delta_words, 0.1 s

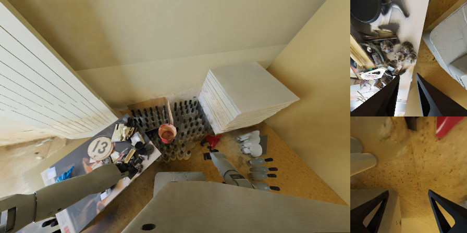R 380 1156 164, -1 100 0, 100 1 1, 89. L -322 904 25, -1 100 -1, 77 0 -64, 36. Base. Camera 1003, 1 86 51, 100 -1 0

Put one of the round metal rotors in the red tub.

R close 1 L down 3 tipaway 0 close 1 B500500500
